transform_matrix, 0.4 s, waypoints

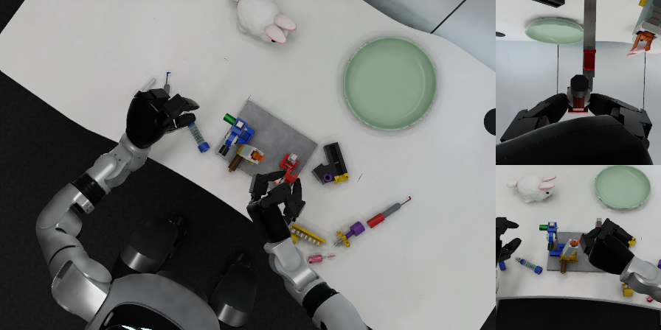R 338 -60 192, 96 -6 -28, 5 100 -2, 20, tips -10 60 133, -10 90 131, -47 33 64. L 359 165 149, 72 -55 -41, 48 -3 88, 30, tips 6 62 125, 8 99 131, 44 39 55. Camera 242 -26 1392, 6 4 -100, 50 -87 0
right matrix: -0.278 0.055 0.959 0.338 -0.003 0.998 -0.058 -0.060 -0.961 -0.019 -0.277 0.192; gripper: 0.020; thumb: -0.010 0.060 0.133; index: -0.010 0.090 0.131; middle: -0.047 0.033 0.064
left matrix: 0.497 0.481 0.722 0.359 0.832 -0.029 -0.554 0.165 -0.246 0.876 -0.415 0.149; gripper: 0.030; thumb: 0.006 0.062 0.125; index: 0.008 0.099 0.131; middle: 0.044 0.039 0.055

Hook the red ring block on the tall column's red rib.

right matrix: -0.251 0.055 0.966 0.343 0.001 0.998 -0.056 -0.048 -0.968 -0.013 -0.251 0.174; gripper: 0.000
left matrix: 0.497 0.482 0.722 0.359 0.832 -0.029 -0.554 0.165 -0.246 0.876 -0.415 0.149; gripper: 0.034
